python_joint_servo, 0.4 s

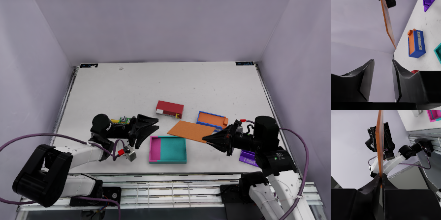R joints 7 27 29 -32 -54 93, 135 -127 248, 41 86 -29, -51 -4 -86, 3. L joints -22 74 18 65 73 68, 211 53 217, -9 -100 4, -24 -2 -97, 35. Camera -172 7 881, 56 1 -83, -2 -100 -2
right.servo_j([0.122, 0.463, 0.514, -0.550, -0.945, 1.618])
right.gripper.move(0.003)
left.servo_j([-0.382, 1.299, 0.309, 1.138, 1.266, 1.189])
left.gripper.move(0.035)

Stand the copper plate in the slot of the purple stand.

right.servo_j([0.114, 0.471, 0.569, -0.526, -0.948, 1.681])
right.gripper.move(0.000)
left.servo_j([-0.409, 1.420, 0.321, 1.443, 1.293, 1.246])
